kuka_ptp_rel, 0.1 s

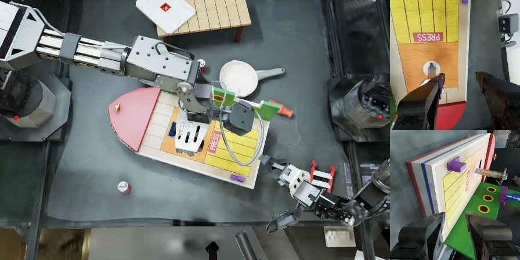R joints 60 19 33 -65 77 42, -167 -161 95, 58 69 -44, 14 45 88, 27. L joints -11 20 -15 -11 77 2, -134 14 178, -21 -10 -97, -95 23 19, 41. Camera -313 20 825, 30 -1 -95, 0 -100 1

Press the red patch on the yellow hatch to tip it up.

R: PTP_REL {A1 -0.08, A2 -0.05, A3 0.00, A4 0.08, A5 -0.11, A6 -0.24}
R: GRIP(26.1)
L: PTP_REL {A1 0.41, A2 2.42, A3 -2.29, A4 -0.62, A5 0.81, A6 1.18}
L: GRIP(42.2)
